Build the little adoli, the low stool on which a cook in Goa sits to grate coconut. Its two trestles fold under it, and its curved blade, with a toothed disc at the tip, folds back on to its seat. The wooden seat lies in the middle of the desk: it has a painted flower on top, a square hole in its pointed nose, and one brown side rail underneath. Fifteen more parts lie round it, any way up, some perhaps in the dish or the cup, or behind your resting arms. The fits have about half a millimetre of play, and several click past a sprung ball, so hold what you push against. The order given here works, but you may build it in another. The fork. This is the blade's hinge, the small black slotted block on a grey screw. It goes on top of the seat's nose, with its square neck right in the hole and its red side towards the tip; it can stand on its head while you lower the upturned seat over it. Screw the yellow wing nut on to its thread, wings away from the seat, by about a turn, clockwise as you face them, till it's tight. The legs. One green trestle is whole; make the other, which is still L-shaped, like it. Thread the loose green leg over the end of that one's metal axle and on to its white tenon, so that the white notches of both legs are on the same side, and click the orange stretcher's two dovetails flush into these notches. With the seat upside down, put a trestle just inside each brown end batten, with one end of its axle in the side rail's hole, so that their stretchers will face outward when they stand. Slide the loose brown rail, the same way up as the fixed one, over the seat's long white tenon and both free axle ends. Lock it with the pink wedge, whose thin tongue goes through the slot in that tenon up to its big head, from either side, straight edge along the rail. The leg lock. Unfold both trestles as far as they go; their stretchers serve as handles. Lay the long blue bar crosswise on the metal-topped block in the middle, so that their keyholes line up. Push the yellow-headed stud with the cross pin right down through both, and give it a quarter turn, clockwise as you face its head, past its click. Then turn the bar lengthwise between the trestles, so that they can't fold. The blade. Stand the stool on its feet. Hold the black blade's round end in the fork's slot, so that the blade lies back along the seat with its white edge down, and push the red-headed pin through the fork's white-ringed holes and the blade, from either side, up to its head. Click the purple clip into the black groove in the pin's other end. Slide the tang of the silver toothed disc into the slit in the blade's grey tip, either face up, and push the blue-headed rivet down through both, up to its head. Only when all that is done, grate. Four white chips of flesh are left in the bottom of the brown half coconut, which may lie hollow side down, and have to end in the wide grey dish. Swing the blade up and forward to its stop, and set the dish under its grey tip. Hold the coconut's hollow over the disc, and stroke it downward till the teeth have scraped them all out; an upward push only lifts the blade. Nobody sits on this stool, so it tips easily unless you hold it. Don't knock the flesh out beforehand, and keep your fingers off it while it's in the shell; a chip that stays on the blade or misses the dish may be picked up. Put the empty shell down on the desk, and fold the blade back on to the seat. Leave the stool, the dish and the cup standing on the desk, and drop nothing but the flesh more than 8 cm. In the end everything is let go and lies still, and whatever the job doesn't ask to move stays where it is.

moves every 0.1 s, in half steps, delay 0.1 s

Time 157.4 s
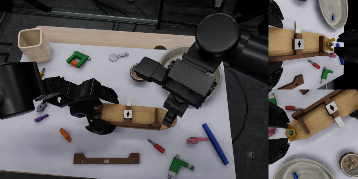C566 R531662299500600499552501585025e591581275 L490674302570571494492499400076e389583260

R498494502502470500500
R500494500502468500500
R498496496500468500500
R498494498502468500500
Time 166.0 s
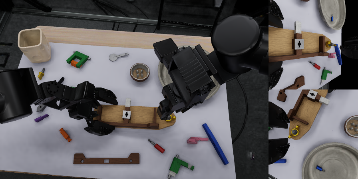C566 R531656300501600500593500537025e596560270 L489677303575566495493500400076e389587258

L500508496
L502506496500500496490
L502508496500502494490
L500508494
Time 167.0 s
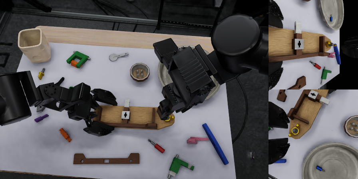C566 R531656300501600500593500537025e596560270 L489679303578562494493500400076e389589258

hold
hold
L500500498498500500514
L500500498500500500507
L500500500500500500506
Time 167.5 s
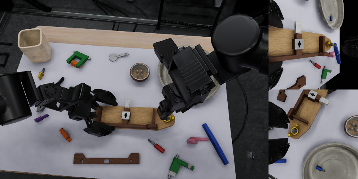C566 R531656300501600500593500537025e596560270 L489680302578562494492500400078e389589259

hold
hold
hold
hold
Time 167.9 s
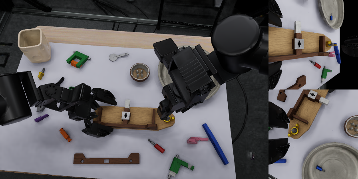C566 R531656300501600500593500537025e596560270 L489680303578562494492500400082e389589258

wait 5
R502502494500496500500 L490492499
R505504488500492500500 L482486501
R505506484500492502500 L476482503
R505508482500492502500 L476482503
R505508482500492500500 L474482503
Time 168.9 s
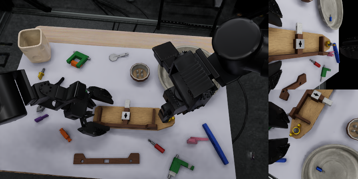C566 R532657298501600501591499542025e597560270 L486677303578562493492500400082e387588256

R505508482498492500500 L474482503
R505508484498492502500 L474482503
R505508484500492502500 L476482503
R503504488 L484490503
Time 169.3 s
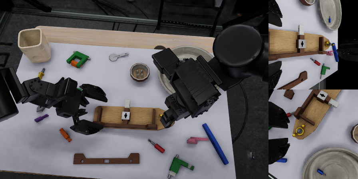C566 R533658295500600501588499548025e599561269 L481673303579562493492500400082e385586253

R503506486498494500500 L490486501500498500500
R505508482498490500500 L490478501498496500500
R505510478498490502500 L490472503
R505510476500490502500 L490468503500496500500
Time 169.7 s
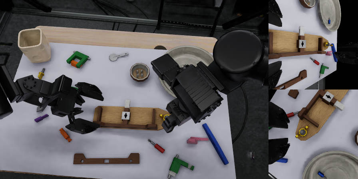C566 R534659292500600501585499553025e600562269 L479670303579562494493499400082e383585250

R507510478500488500500 L492468504500494500500
R505508478498490500500 L492470504
R507510476498490502500 L494480506498492500500
R509512474500486502500 L494490508496486500500
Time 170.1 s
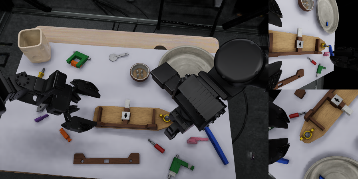C566 R535661288500600501580499559025e602563268 L477664304579562496497498400082e381583247

R507512470498484502500 L496494508496484502500
R506512470498486502500 L494494508496484502500
R507510476500490500500 L496492506498488500500
R507510474498488500513 L496496506496488500460
